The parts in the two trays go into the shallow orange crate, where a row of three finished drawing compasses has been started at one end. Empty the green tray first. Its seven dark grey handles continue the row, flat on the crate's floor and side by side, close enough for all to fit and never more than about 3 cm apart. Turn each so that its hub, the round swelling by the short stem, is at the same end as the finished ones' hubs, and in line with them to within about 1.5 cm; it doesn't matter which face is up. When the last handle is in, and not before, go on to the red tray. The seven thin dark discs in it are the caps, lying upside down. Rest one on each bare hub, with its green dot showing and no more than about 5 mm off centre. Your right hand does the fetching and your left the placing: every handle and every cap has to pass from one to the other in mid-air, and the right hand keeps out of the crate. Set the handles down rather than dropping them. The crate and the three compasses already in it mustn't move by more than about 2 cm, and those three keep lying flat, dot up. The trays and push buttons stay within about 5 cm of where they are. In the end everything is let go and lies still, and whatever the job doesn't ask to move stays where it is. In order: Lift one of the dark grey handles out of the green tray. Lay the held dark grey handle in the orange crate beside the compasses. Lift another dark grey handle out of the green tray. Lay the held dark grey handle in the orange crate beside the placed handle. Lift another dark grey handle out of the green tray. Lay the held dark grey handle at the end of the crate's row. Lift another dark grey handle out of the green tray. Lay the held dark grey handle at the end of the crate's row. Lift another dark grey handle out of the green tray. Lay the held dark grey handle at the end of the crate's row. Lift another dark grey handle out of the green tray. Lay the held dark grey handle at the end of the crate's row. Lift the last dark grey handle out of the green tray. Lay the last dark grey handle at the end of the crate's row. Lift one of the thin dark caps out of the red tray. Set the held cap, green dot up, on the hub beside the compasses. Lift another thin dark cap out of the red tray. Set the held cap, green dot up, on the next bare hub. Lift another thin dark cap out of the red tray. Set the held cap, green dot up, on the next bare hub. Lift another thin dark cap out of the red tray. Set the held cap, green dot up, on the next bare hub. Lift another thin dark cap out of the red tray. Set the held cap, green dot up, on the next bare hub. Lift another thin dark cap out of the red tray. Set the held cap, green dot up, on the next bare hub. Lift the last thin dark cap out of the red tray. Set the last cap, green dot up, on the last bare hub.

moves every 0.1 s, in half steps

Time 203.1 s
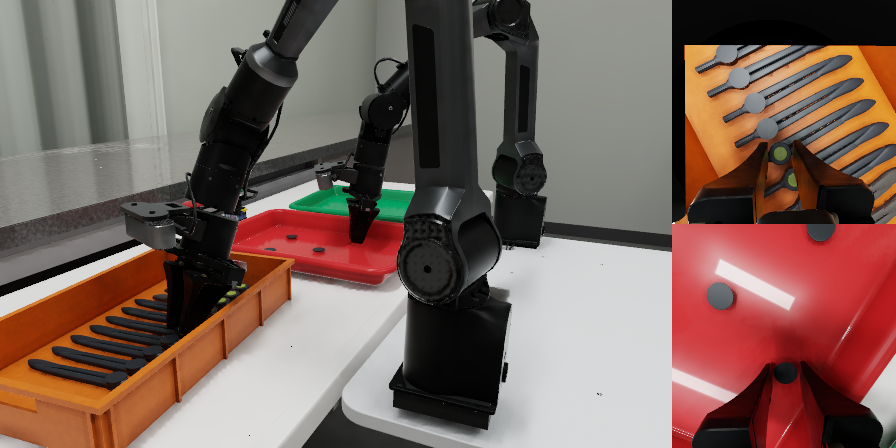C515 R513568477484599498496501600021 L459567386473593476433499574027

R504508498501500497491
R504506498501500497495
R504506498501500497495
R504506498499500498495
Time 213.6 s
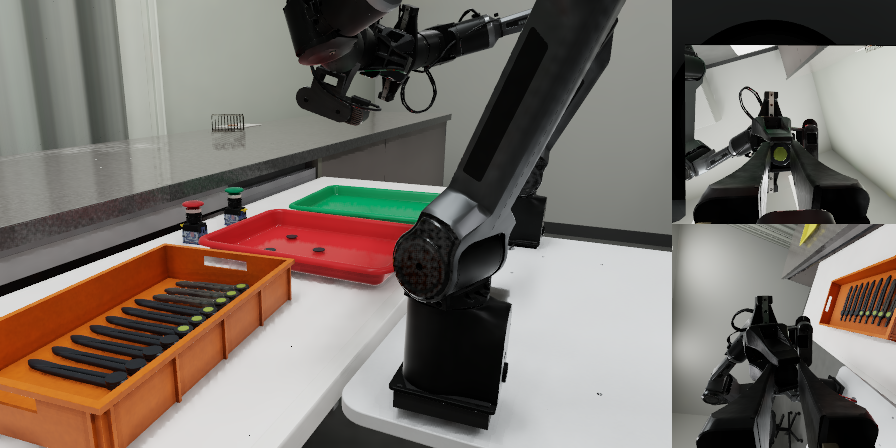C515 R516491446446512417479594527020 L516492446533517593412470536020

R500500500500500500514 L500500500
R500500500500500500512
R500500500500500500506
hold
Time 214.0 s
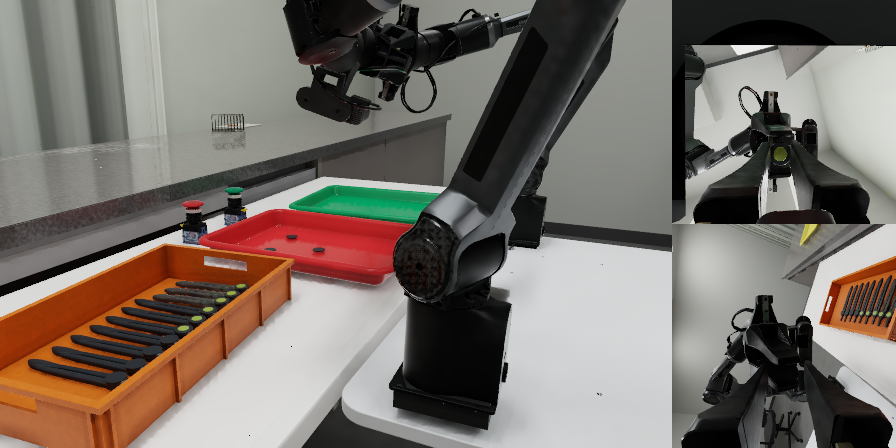C515 R516491446446512417479594527031 L516492446533517593411471536020

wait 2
R501502506504500498500 L495512489495498504500
R504506514508502499500 L489524479491496508500
R503512523515502495500 L480546465480494513500
R505516526521500493500 L475566454472494517500
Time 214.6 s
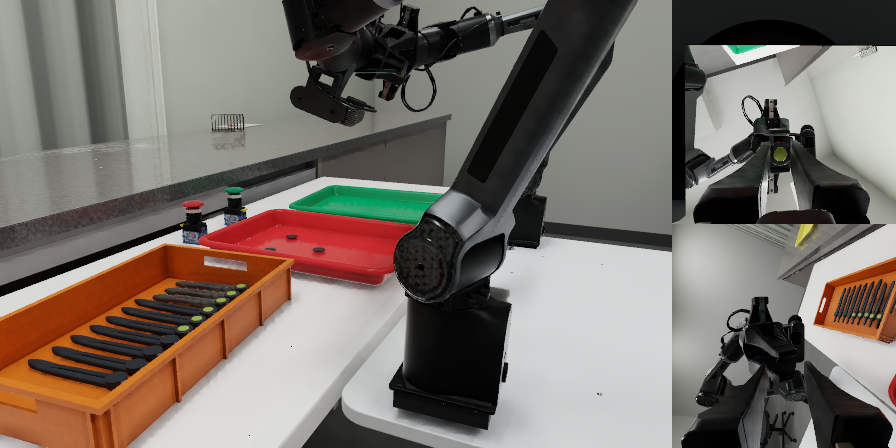C515 R516492449445517418479592533031 L513495443529523593413467535020

R499526529526500491500 L471580449466496517500
R495536528528500490500 L471584449462496517500
R493534523522500490500 L478568459468498512500
R485544520525498487500 L474570461465498511500
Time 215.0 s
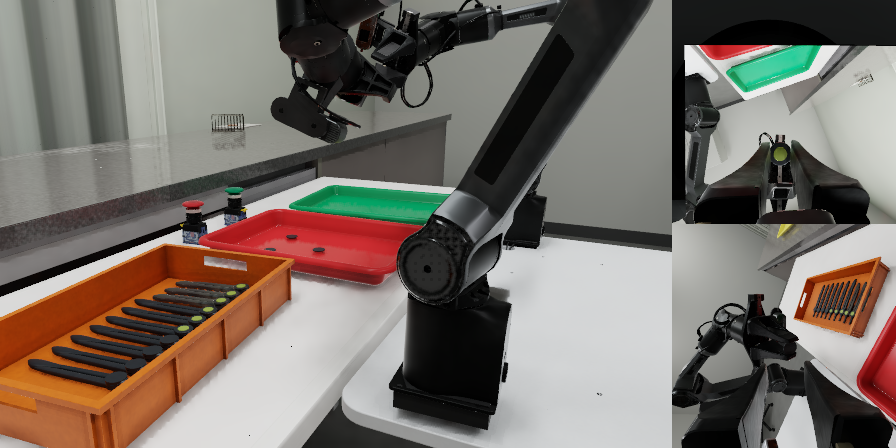C515 R517495452447530420480587545031 L509505436524542588415465540020

R474556520528498483500 L465572461462498512500
R475546518520500485500 L472554471470498511500
R473554514523500483500 L463556470466498513500
R469560514528500483500 L452564466463498514500
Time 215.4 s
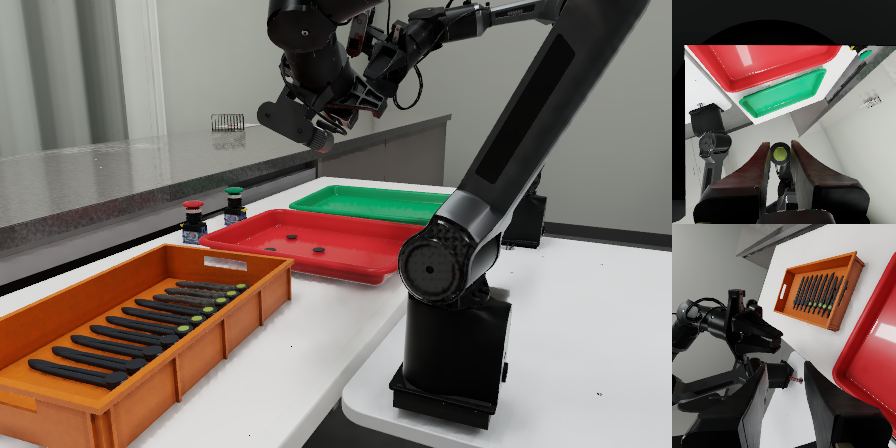C515 R514502454452544424484581556031 L505512431520557580418466546020

R463570516534498483500 L442572458455496517500
R458574518535500485500 L434576450453496518500
R464554518526504491500 L448558462465496515500
R462554519527506492500 L447554458467496514500
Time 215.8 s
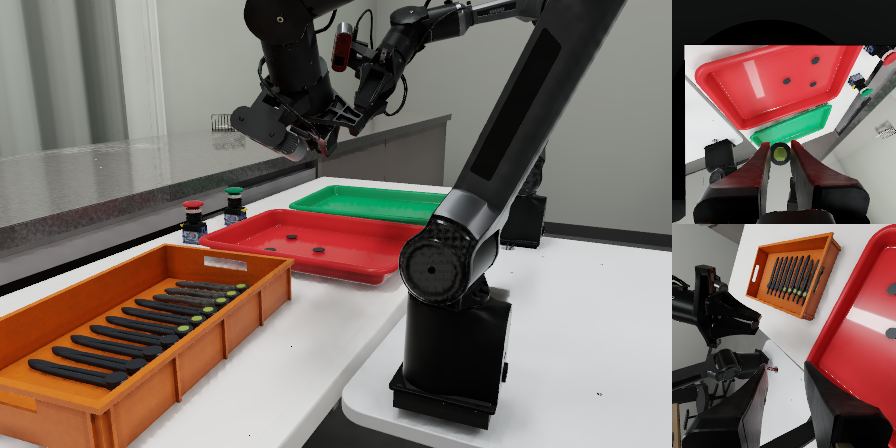C515 R511512454461559429487572568031 L498521425515573566421469552020

R461556520530504493500 L442556451464496518500
R464548518526506495500 L449548459468496516500
R465552520529504496500 L444550452464496518500
R461556521531504495500 L435552446461496521500
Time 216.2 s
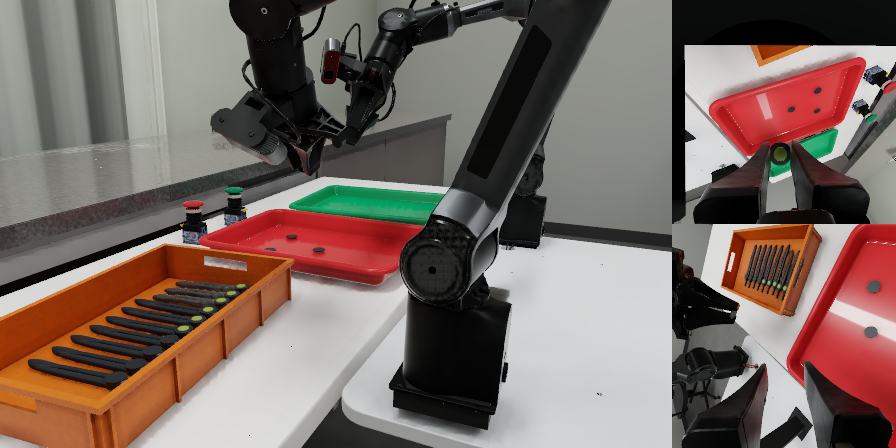C515 R508520455466570437489564576031 L492526419510584554422473557020

R465546520527504497500 L442544451469496518500
R463550521530504498500 L439544446465498520500
R462554523534504498500 L432546440462500523500
R466544522529504501500 L440540448468500521500
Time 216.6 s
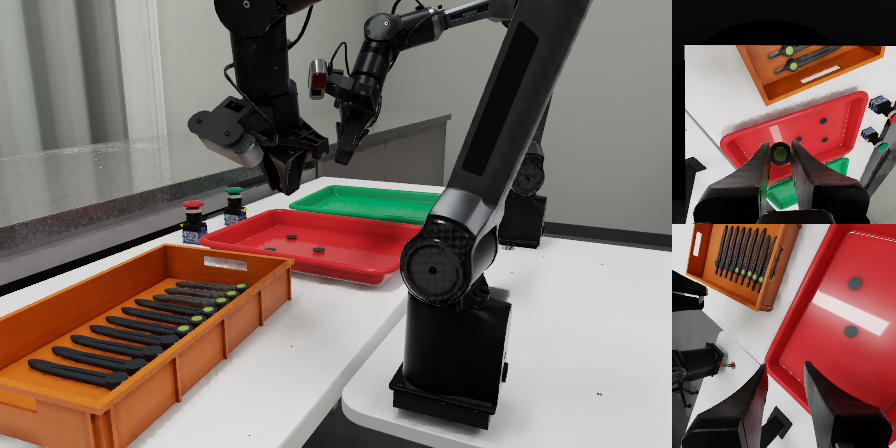C515 R506529456473580447490553584031 L486532412505592539424478562020

R465548524530504500500 L435540441464500522500
R463550525533502501500 L426542436461500526500
R464540522530502504500 L434536444467500523500
R465544524532502503500 L430538441463502525500
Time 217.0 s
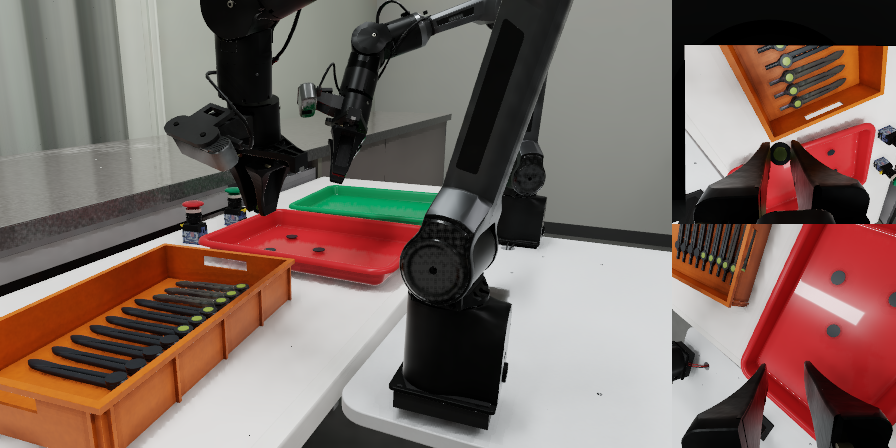C515 R504537457479588457491542590031 L479536405500597525425483565020

R464548527535500504500 L425540434459502527500
R466538526529502507500 L432534440466502526500
R466540526532500508500 L431536437464504527500
R464544527536498506500 L429542433460506528500
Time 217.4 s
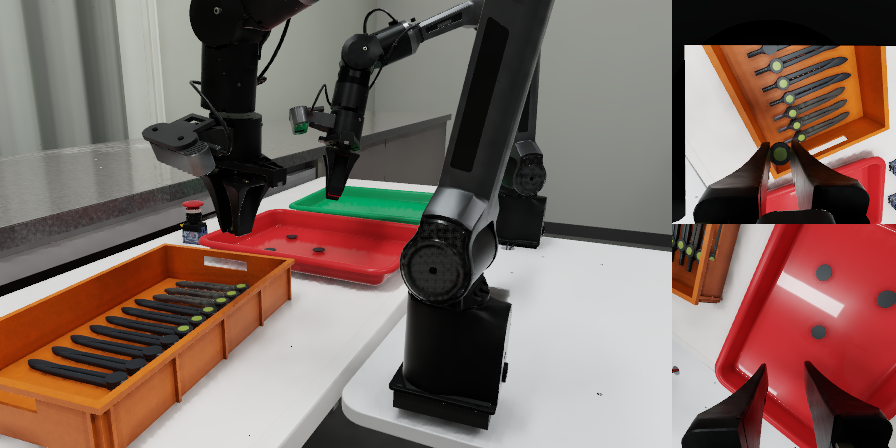C515 R502545459484594469490530595031 L472541398493599509425488566020

R466534526532498508500 L436538439464506527500
R466534526530498509500 L441542441463510525500
R466530526529496511500 L447544445462512523500
R467528525529496511500 L451546447462514523500
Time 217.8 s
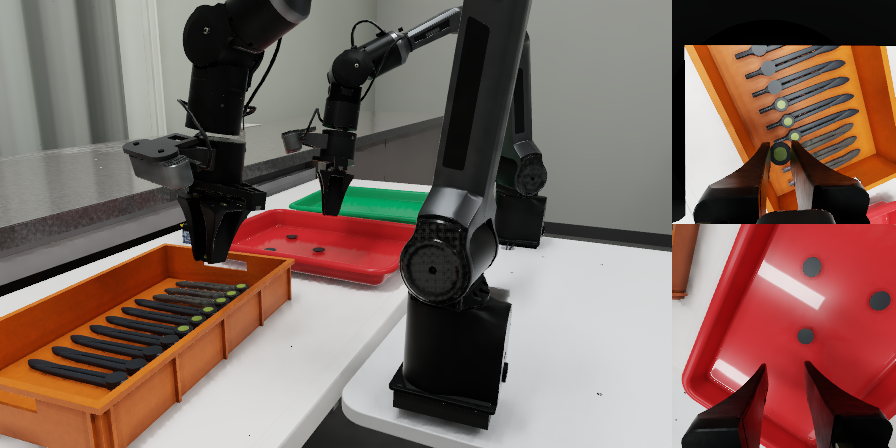C515 R501553461489598481489518598031 L466548391486599494425494566020

R468518523525496513500 L457534458470514522500
R468510523522496515500 L463530466476516519500
R469506520517496514500 L467528471477518517500
R469502520517496514500 L473526473478518514500
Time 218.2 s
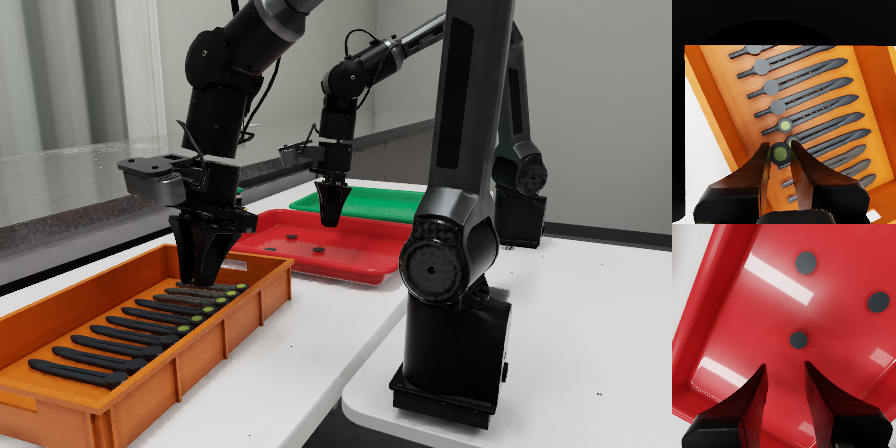C515 R500557461492599488488511599031 L463553387483597485426497567020

R471500519515496515500 L474522474480518513500
R471498519515496515500 L474518476480518515500
R473498518515496515500 L475516478482520514500
R473498518514496516500 L477516477481520513500
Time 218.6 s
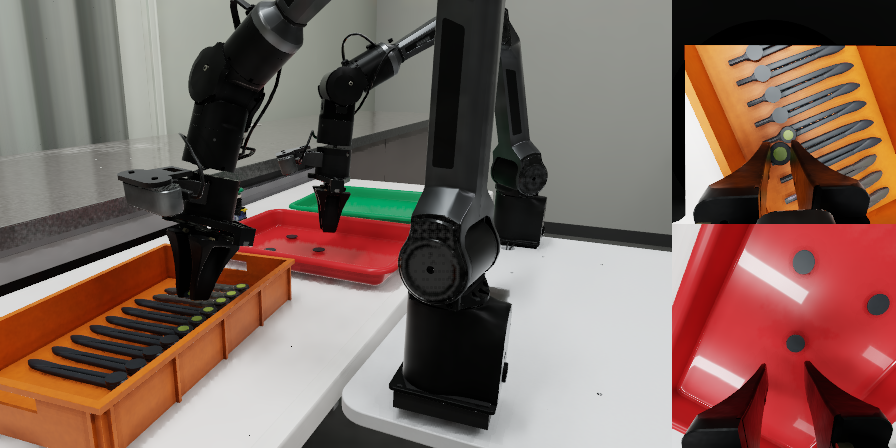C515 R500559462493599492487507599031 L462556386481596481426499568020

R473496518514496516500 L477516477481520513500
R472494517512496517500 L478512479483520512500
R472490517512496517500 L479506483485518511500
R472488517510496518500 L480500485487518510500
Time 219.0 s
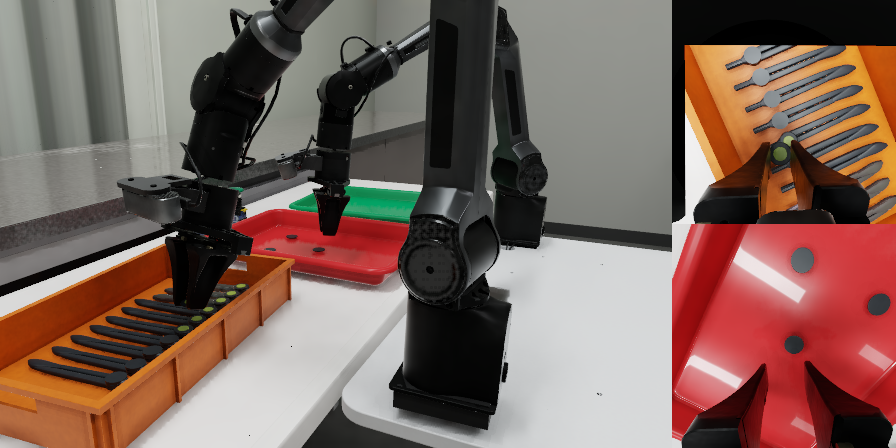C515 R500560462493600493487506599031 L462558385479595479427499568020

R472486517510496518500 L481498487489518509500
R473486514509496516500 L481498487489518509500
R480488513508496514500 L481498487489518509500
R484488509505498511500 L484498488489518509500
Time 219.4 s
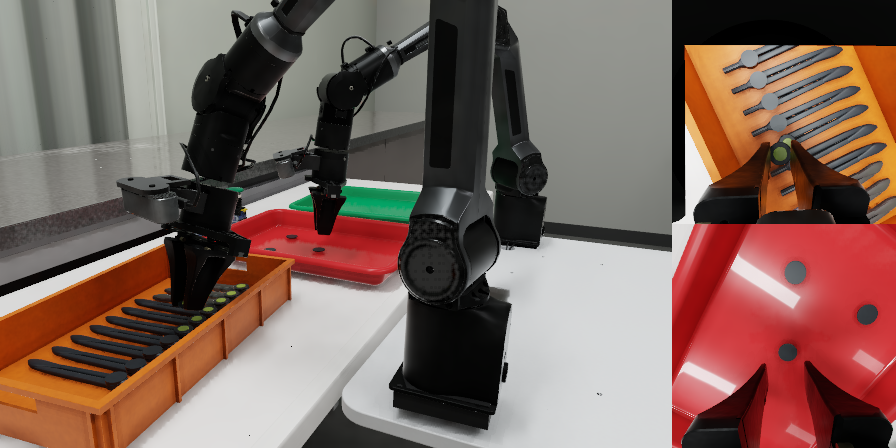C515 R497560464488599497486502599031 L461559385477595478429499571020

R490490507503498507500 L486498489490514507500
R497494503 L490496491493510505500
L493496494497504503500
L496498495
